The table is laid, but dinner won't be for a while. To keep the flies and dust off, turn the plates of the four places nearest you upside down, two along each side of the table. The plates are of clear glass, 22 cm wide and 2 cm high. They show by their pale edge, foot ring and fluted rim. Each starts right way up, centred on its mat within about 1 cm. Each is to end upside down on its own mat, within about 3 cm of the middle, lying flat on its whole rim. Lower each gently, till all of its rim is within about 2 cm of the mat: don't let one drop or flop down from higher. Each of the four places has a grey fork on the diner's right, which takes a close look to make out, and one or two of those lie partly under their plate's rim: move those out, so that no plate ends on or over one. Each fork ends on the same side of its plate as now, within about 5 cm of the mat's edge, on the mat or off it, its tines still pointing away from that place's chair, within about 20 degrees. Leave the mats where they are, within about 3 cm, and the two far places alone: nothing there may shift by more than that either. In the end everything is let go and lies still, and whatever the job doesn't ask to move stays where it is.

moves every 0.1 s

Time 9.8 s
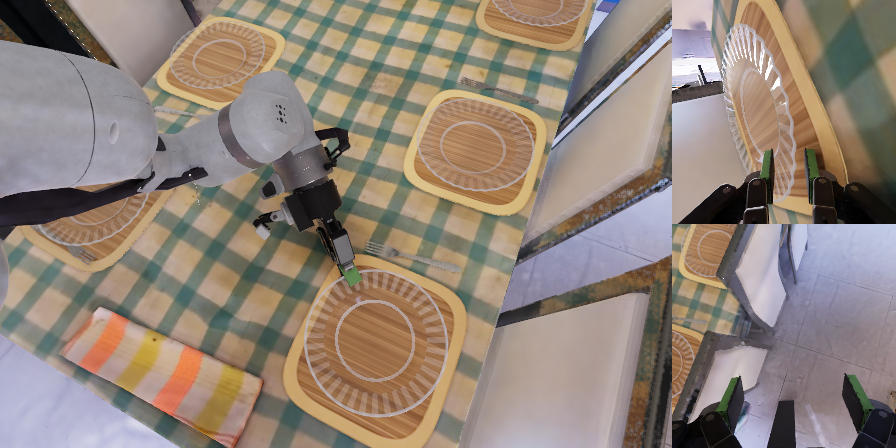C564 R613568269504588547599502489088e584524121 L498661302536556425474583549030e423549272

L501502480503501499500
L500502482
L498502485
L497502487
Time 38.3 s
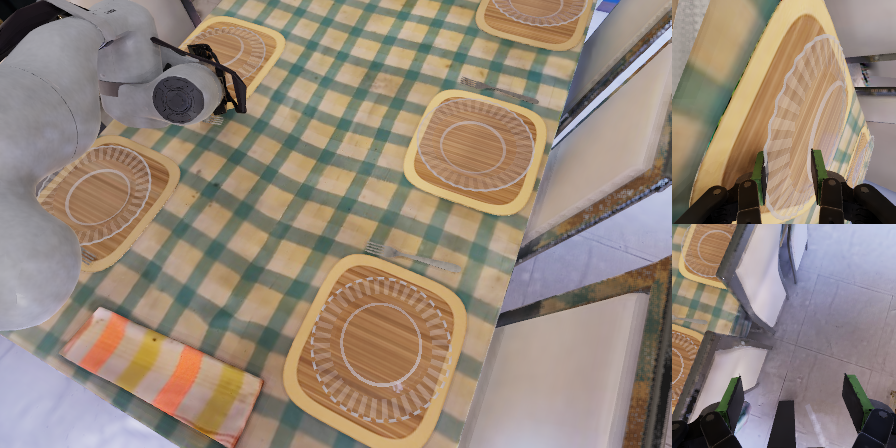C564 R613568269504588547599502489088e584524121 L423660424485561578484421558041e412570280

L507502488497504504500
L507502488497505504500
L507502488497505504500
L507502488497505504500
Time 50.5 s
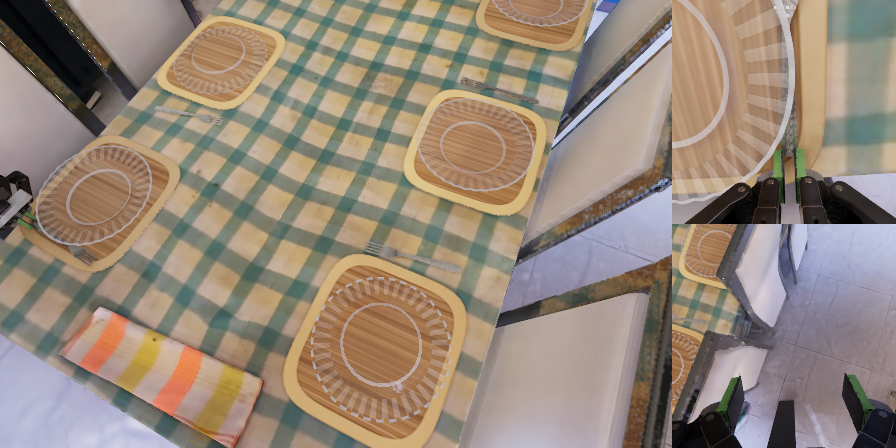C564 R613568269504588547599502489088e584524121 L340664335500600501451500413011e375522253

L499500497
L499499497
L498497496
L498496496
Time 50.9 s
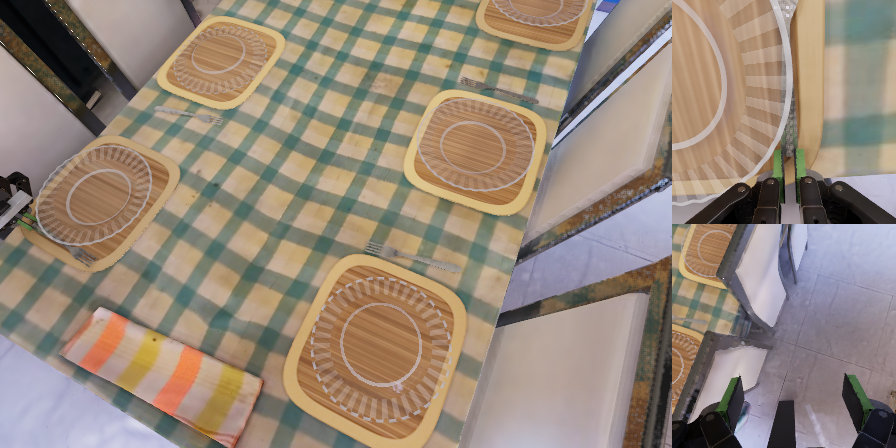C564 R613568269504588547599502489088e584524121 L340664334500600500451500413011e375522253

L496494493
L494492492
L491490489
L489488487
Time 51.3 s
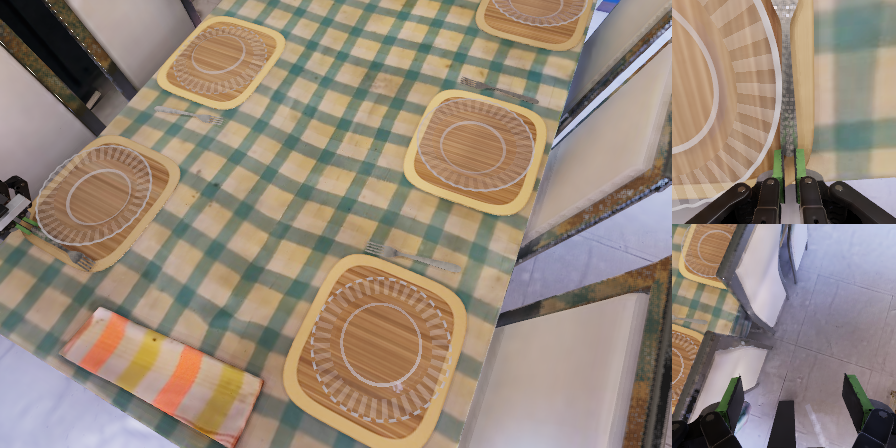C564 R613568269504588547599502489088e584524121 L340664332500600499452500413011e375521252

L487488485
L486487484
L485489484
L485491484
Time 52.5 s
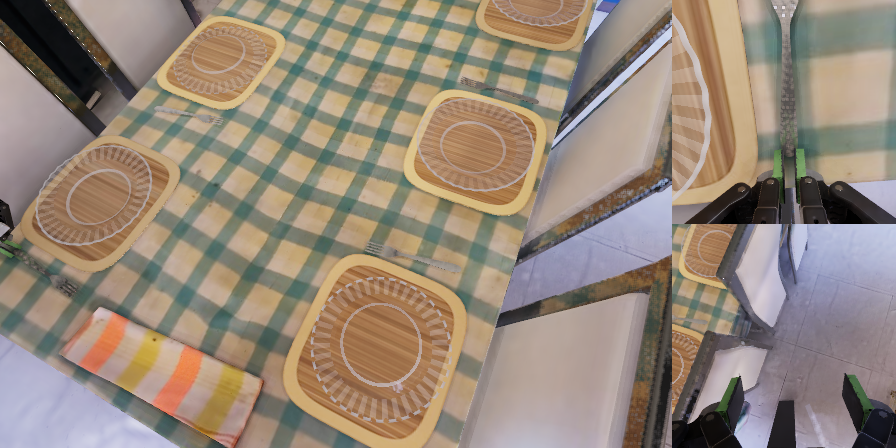C564 R613568269504588547599502489088e584524121 L336665321500600499451499413011e373518247

L494498506
L495497507
L496497507
L496497507
L495497507
L495497507
L495497507
L495497507
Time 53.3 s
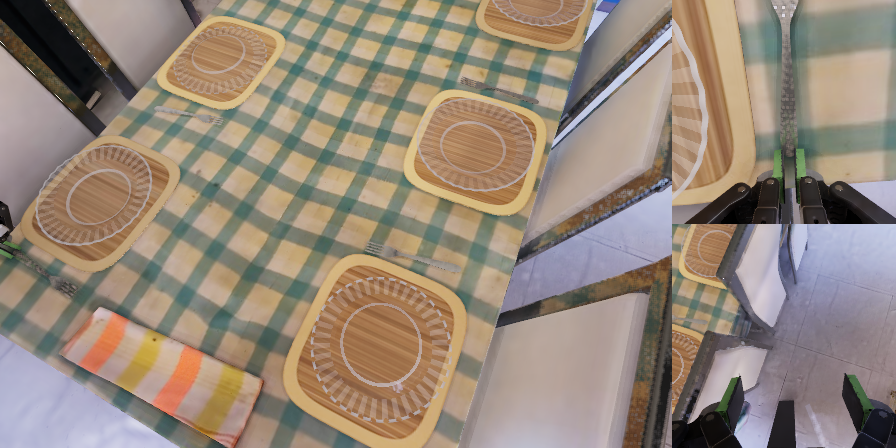C564 R613568269504588547599502489088e584524121 L335665320501600499451499413011e372518247

L495497507
L495497506
L496498505
L497498505
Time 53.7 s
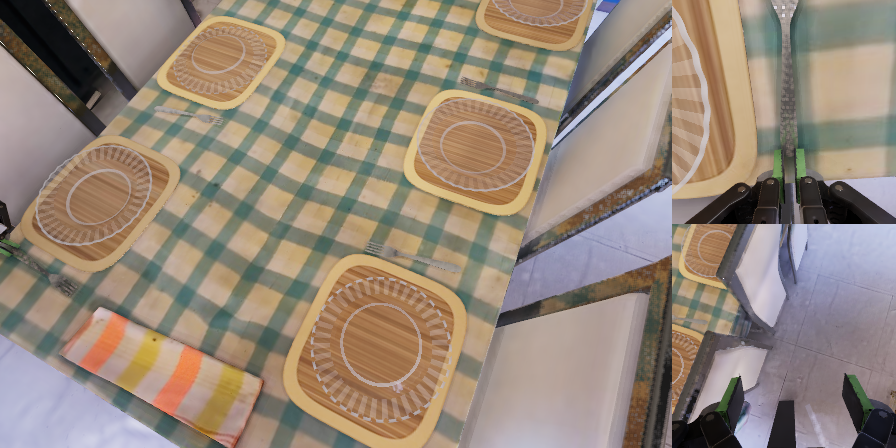C564 R613568269504588547599502489088e584524121 L335664321500600500451500413011e372518246

L498499504
L499500503
L499500502
L499500502
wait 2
L499501501499500500518
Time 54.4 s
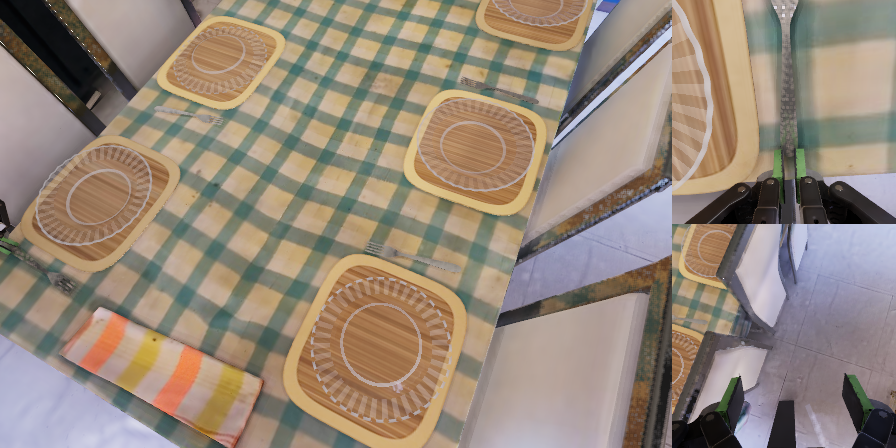C564 R613568269504588547599502489088e584524121 L334664322500600501451501413011e372518246

L499501501499500500518
L500501500499500500518
L500501500499500500510
hold
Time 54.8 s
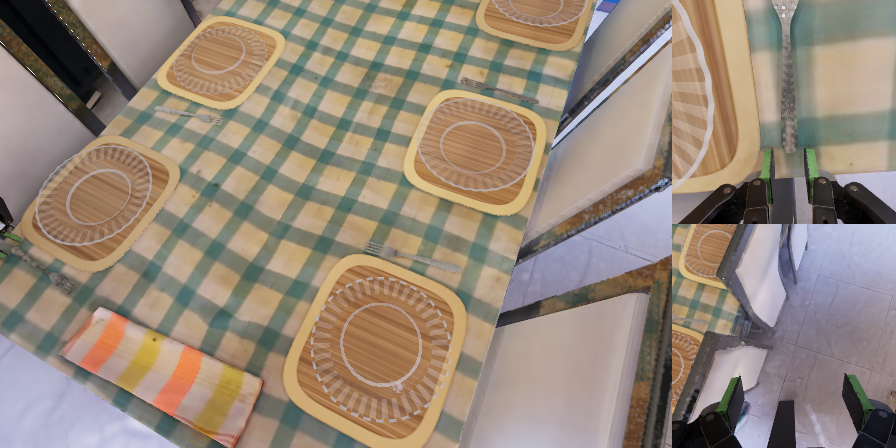C564 R613568269504588547599502489088e584524121 L334664322500600501451501413029e372518246

hold
hold
hold
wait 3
L500496500
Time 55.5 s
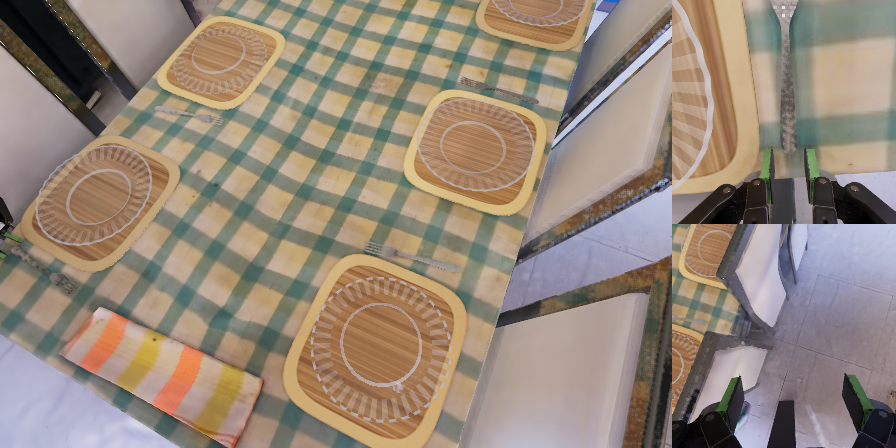C564 R613568269504588547599502489088e584524121 L334663322500600500451500413030e372518246

L500490500
L505476502499502502500
L511463504498504503500
L527450509496509508500
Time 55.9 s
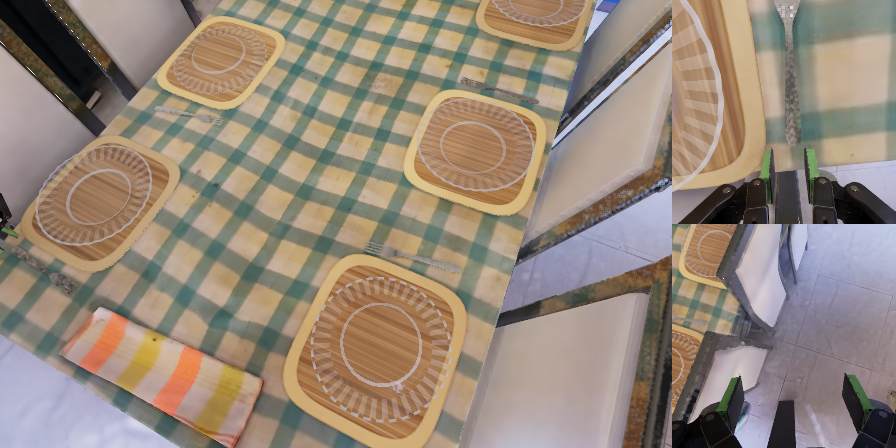C564 R613568269504588547599502489088e584524121 L335659324499600498447498415030e374516246

L541441513493512513500
L560443519490518519500
L573449524488522523500
L580463528487525526500
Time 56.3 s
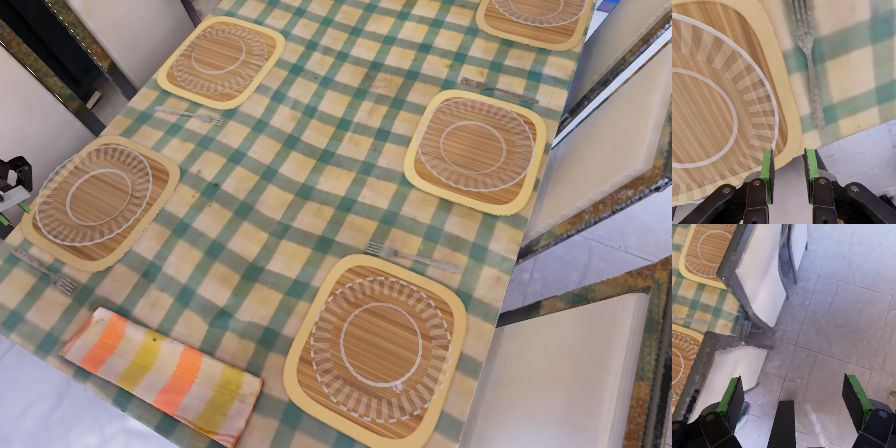C564 R613568269504588547599502489088e584524121 L350645330481598490435480426030e385511243

L582475531485527527500
L582490534484527528500
L581501537482528528500
L578517540482527528500
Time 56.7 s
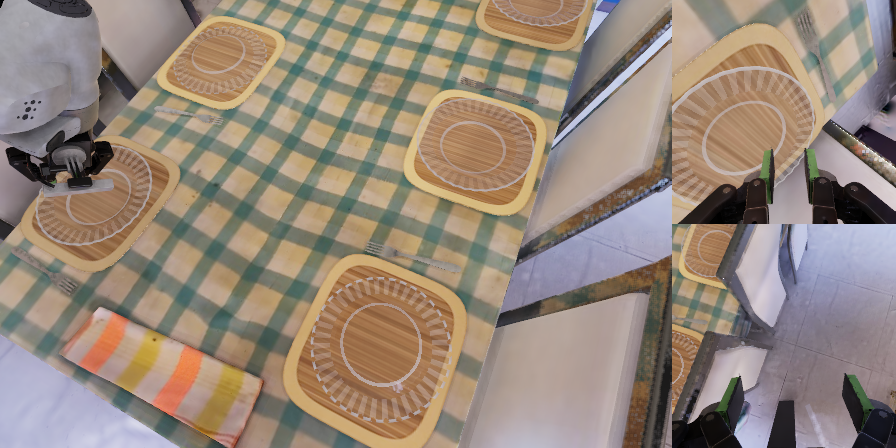C564 R613568269504588547599502489088e584524121 L379637339445582486428444458030e401515250

L576528541481526527500
L565535538483522523500
L556536534485519520500
L538530526488514514500
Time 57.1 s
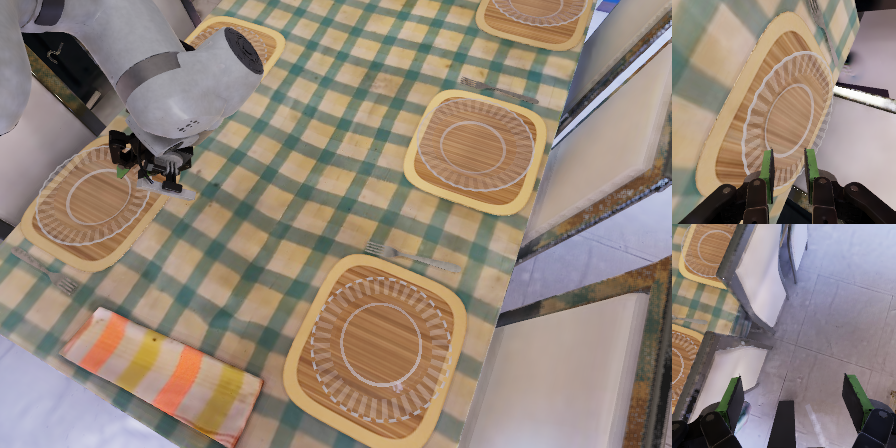C564 R613568269504588547599502489088e584524121 L400645348423562490439422484030e416531264

L524522520490509509500
L511511513493505504500
L503503509495503501500
L500498505497502499500
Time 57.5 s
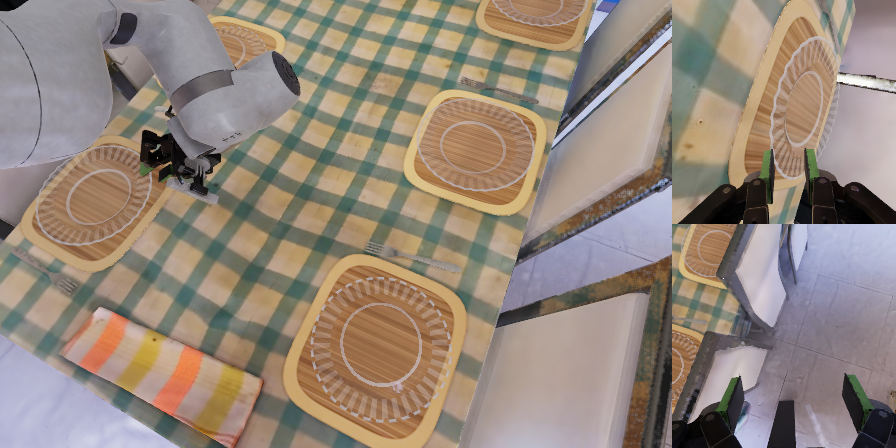C564 R613568269504588547599502489088e584524121 L404649352418557491444418491030e421541269

L500497502497502499500
L500499500497502499500
L500500499497502499500
L500500498497502499500
L500500498497502499500
L500500498497502499500
L500500498497502499500
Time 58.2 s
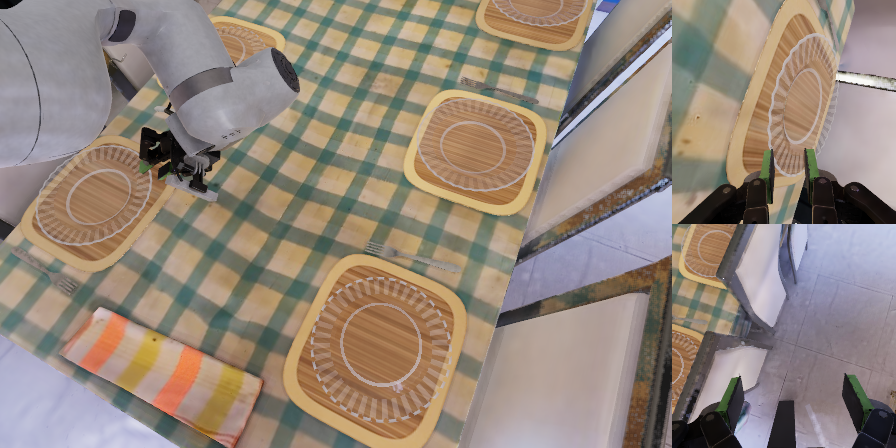C564 R613568269504588547599502489088e584524121 L404649353418557491444418491030e421541269

L500500498497502499500
hold
hold
hold
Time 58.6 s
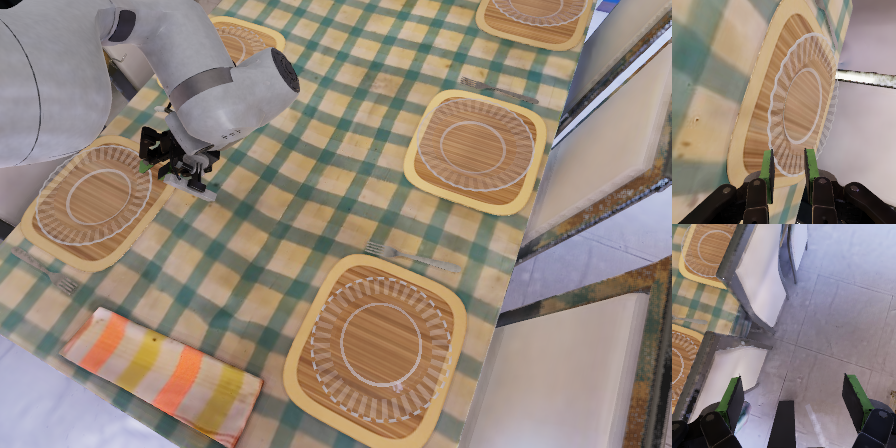C564 R613568269504588547599502489088e584524121 L404649353418557491444418493030e421541269

hold
hold
hold
hold
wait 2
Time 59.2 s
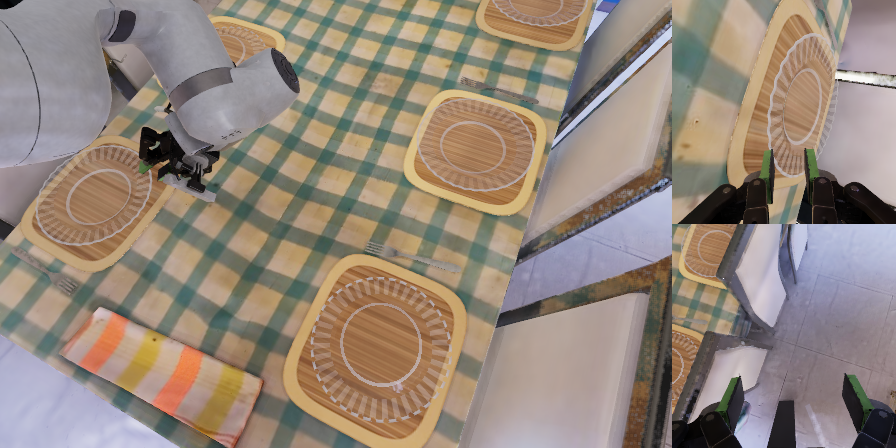C564 R613568269504588547599502489088e584524121 L404649352418557491444418494030e421541269

hold
hold
L500503500
L499506500
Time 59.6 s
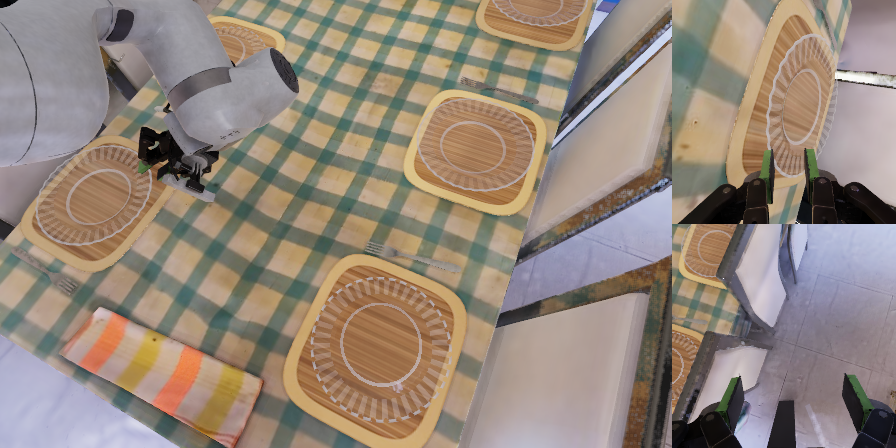C564 R613568269504588547599502489088e584524121 L404649352418557491443418494030e421540268

L497511500
L496516500
L494520500
L492524501
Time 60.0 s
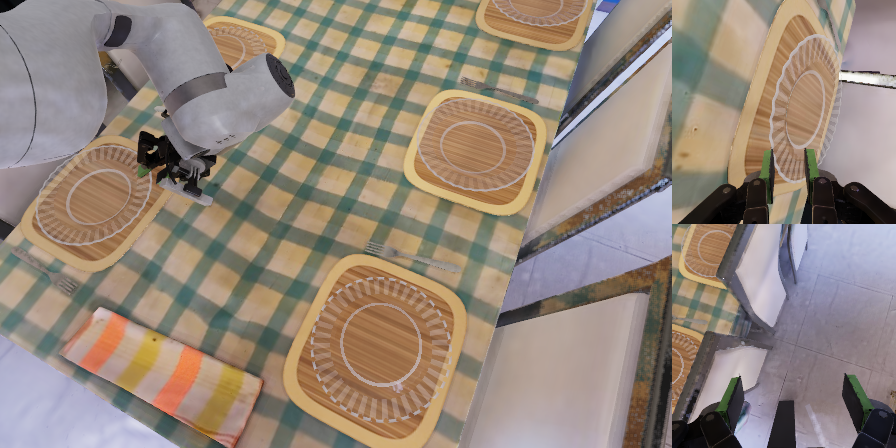C564 R613568269504588547599502489088e584524121 L403651351419558491442418495030e420540269

L491526502
L491526502
L491522503
L490518503
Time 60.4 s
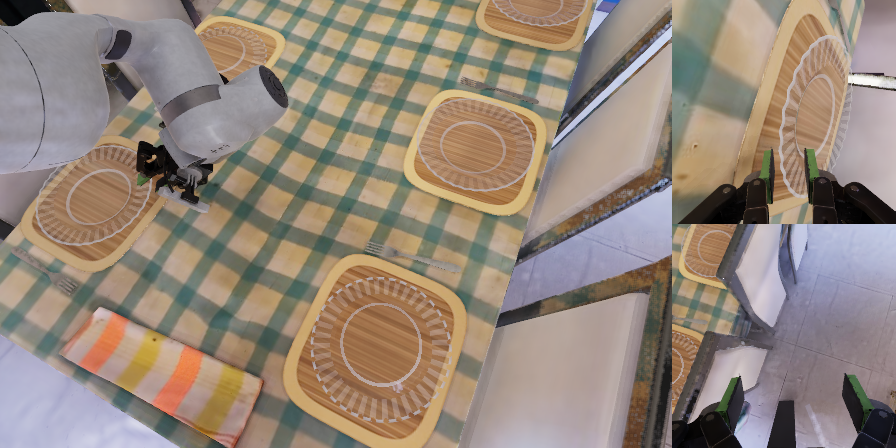C564 R613568269504588547599502489088e584524121 L400657351419558490442419496030e420542270

L489513504
L488510504
L486508504502500502500
L485507504502500502500
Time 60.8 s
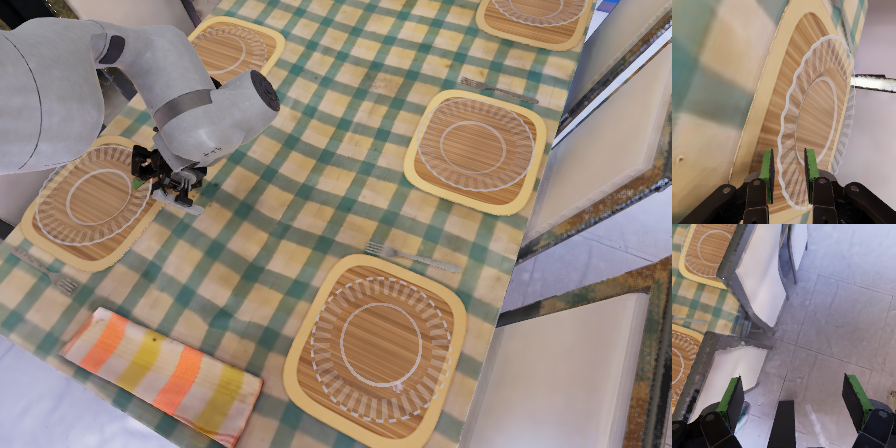C564 R613568269504588547599502489088e584524121 L396659350420558489442419495030e418543270

L486506504503500502500
L487505504503500502500
L490504503503500502500
L492503503502501502500
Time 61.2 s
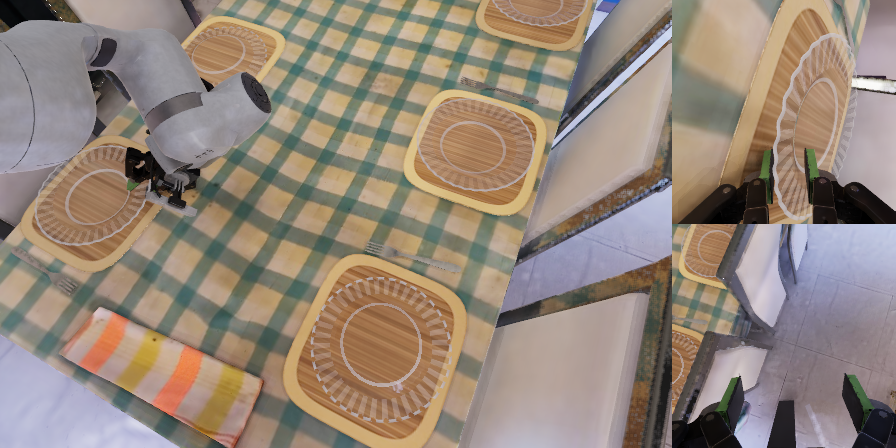C564 R613568269504588547599502489088e584524121 L393660350420559489441419495030e417543271

L494501503502501502500
L495501504502501502500
L496500504502501502470
L496500504502501502470
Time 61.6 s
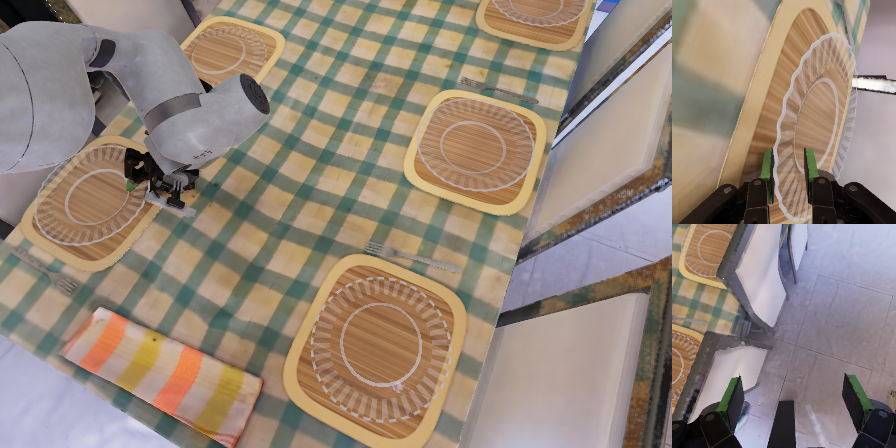C564 R613568269504588547599502489088e584524121 L392660350420559489441419495029e417543271

L496500504502500502471
L496499504502500502486
L497500503502500502488
L497500503502500502488
L497500503502500502488
L497500503502500502490
L497500503502500502490
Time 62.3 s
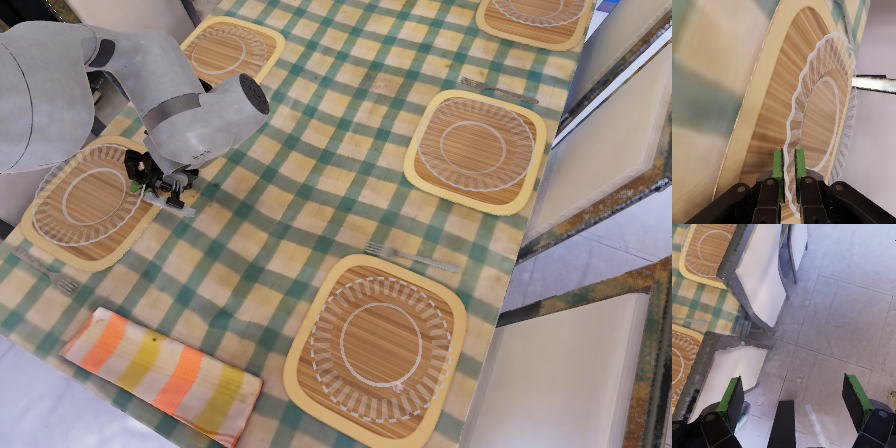C564 R613568269504588547599502489088e584524121 L392660350420559490442419495012e417542271

L497500503
L498501502
L499501502
hold
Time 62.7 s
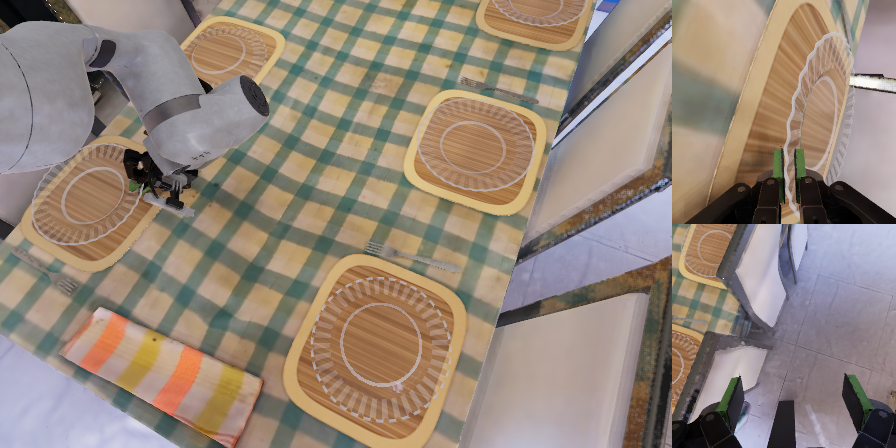C564 R613568269504588547599502489088e584524121 L391660351419558491443418494011e417543271

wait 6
L500502501
L500502501
L501502501
hold
hold
hold
L501498501
L501494500500500501490
L501483500500500502490
L501473500500500503490
L502460500502499505490
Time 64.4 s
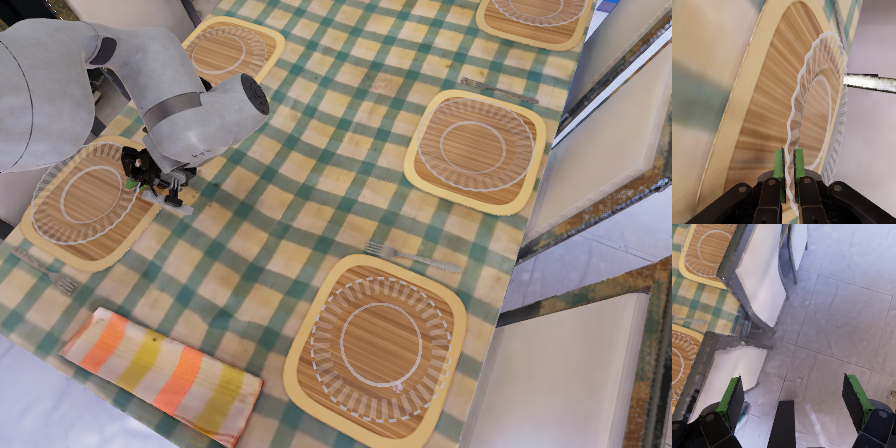C564 R613568269504588547599502489088e584524121 L390657351417556490445417493009e417542271

L503450499504498506490
L505446498512494506491
L507445497520491506493
L507449495529487507495
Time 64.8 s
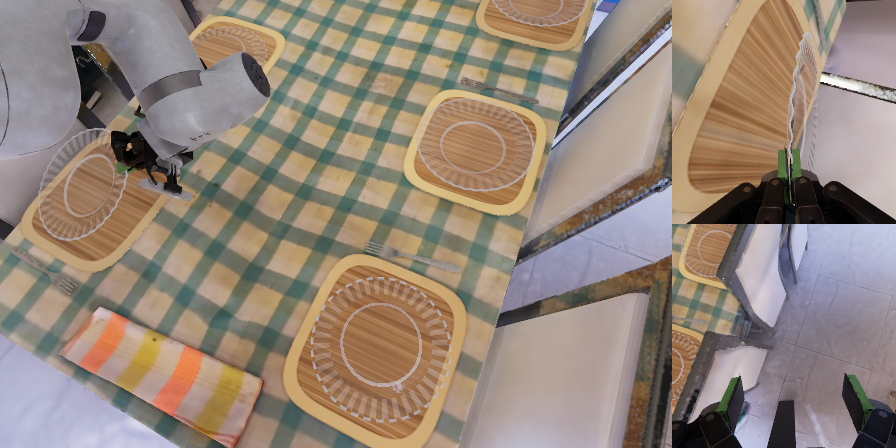C564 R613568269504588547599502489088e584524121 L391646354415553492450416477004e418538268

L503448491535484508495
L500445488539482509495
L499442487541481509495
L498440487542481508495
